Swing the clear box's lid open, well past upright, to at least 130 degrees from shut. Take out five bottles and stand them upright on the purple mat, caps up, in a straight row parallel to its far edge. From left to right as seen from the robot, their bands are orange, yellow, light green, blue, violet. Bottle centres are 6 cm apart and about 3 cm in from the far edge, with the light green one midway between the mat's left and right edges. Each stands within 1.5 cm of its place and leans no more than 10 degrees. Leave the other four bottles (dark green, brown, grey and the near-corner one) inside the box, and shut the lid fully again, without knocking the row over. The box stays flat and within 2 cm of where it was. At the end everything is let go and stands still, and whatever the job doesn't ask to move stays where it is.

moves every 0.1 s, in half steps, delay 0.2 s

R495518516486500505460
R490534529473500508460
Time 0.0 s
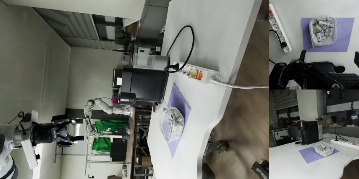C507 R348472291490598517412499453089e407395174

R480566559467500514460
R474590586469498518469
R467610604475498520478
R462622614483498521488
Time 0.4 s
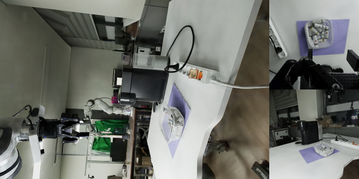C507 R346480296483598506412488455057e404395183

R458624619493498522500
R458624619499498522500
R460622620502500524500
R464622620506500526500
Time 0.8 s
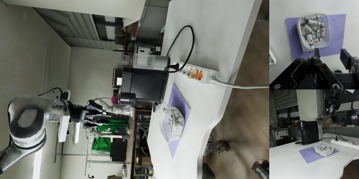C507 R341499310472596498414474457045e394398202

R466622620510502531500
R466624620514502533500
R464626618518504537500
R462628616523504540500
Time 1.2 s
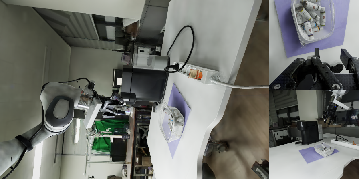C507 R335518324458591501417463458045e387406219

R461630608529506546500
R463632600535508550500
R470620582535508548500
R479606567535510546500
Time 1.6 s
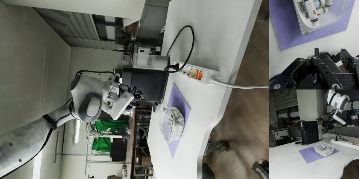C507 R329538337439578513426449456045e386418235

R480586555526506530500
R477570545519504517500
R473550538512502507500
R472536532510502503500
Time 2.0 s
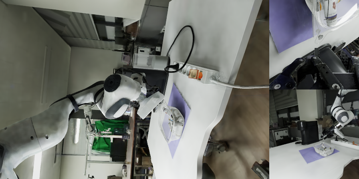C507 R327554342426563524435442452045e389430246

R482520527508502501500
R492510524506502500500
R499504520506502498500
R501502516
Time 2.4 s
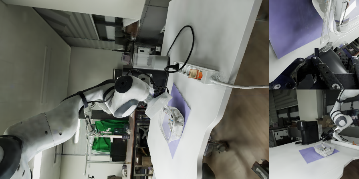C507 R323559344425561524436441451045e389435250

R501502514
R501502512
R501504510
R500504506
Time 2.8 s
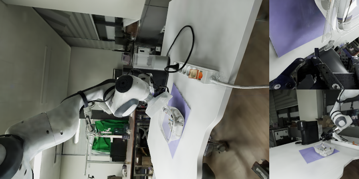C507 R323559346425561526436442450045e389436250

hold
hold
hold
hold
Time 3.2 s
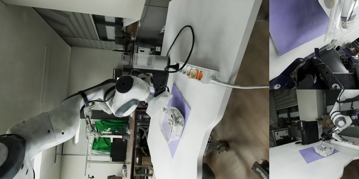C507 R323559346426561527435443450045e388436251

hold
R495500492
R487502485
R480504477
R478506470
R486506473
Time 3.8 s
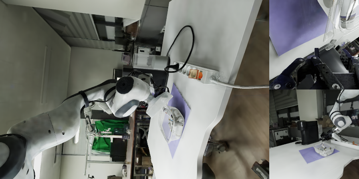C507 R321559346425561527435443450045e388437251

R494504478
R501494480
R507482478
R508466472
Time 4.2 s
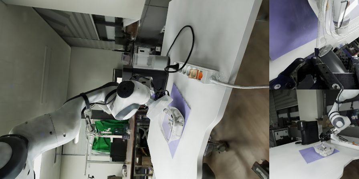C507 R319560344425561527435443450045e387436250

R508450464
R501426452494494494500
R494408441491492489500
R485402429484486477500
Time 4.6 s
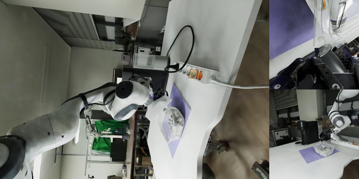C507 R319557343425560527435443449045e387433248

R477404422480482467500
R475416420477480456500
R479430422477482452500
R485444427479484450500
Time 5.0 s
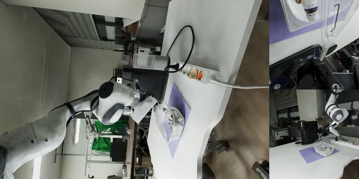C507 R313544337431570516434448445045e384425241

R489456429479486450500
R491464429477488450500
R490468433477488448500
R488470439482492447500
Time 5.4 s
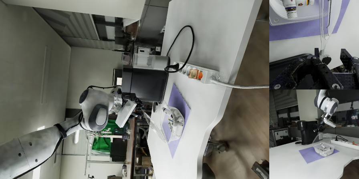C507 R307536329449586506429462441045e377420233

R484472443486496445500
R482474445490498443500
R482478447494500443500
R483484453502504442500
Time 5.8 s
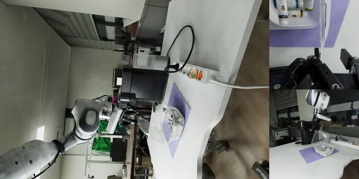C507 R301533321472596499425477438045e369418227

R487492461508508442500
R480506463516510445500
R474516462522510445500
R471526460528510446500
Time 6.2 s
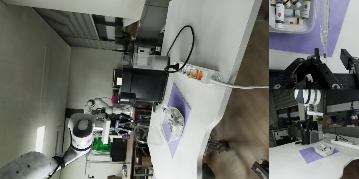C507 R293530313496600503423499436045e361420221

R467530460530510448500
R485520479523510459500
R489524485525512462500
R491526489527512460500
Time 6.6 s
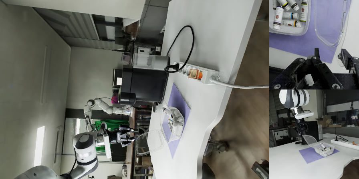C507 R283535304516597516426522437045e351424215

R498520496524512466500
R491534491524510466500
R487544491526510466500
R488546493526510468500
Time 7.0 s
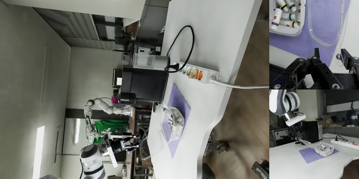C507 R278541299528593524429537440045e342432212

R488556495526510468500
R490562499526510470500
R495552508524510474500
R499554512522510477500
